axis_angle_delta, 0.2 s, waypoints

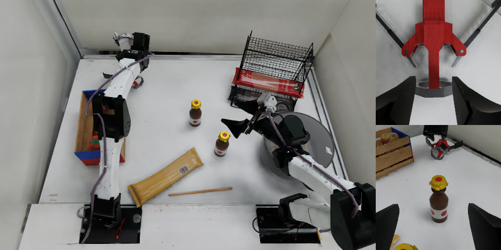R 303 -107 227, 60 80 9, 80 -60 -1, 79. L 599 281 100, 59 46 -67, 62 -79 1, 43. Camera -155 46 951, 49 -1 -87, 0 -100 1

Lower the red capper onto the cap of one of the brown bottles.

right position: 0.1 0.0 0.3; rotation: -0.03 -0.99 -0.12 0.4; gripper: 8.0
left position: 0.8 0.7 -1.9; rotation: -0.62 -0.33 0.71 0.5; gripper: 4.2
